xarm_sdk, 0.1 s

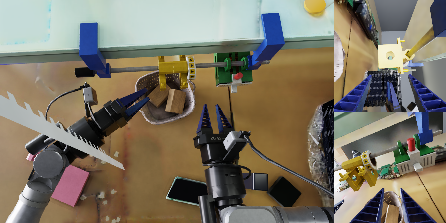R 423 -116 279, 99 9 -9, 5 -94 -33, 34. L 456 63 284, 64 -77 0, 0 -1 100, 74. Camera 253 2 924, 24 0 -97, 0 -100 0
right.set_servo_cartesian([423.4, -116.2, 278.8, -104.7, -70.1, -71.3])
right.set_gripper_position(277)
left.set_servo_cartesian([455.9, 62.7, 284.1, 90.2, -0.4, 39.5])
left.set_gripper_position(609)

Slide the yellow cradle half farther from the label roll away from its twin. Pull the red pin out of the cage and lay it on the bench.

right.set_servo_cartesian([429.7, -131.6, 296.0, -97.2, -79.0, -78.9])
right.set_gripper_position(282)
left.set_gripper_position(610)
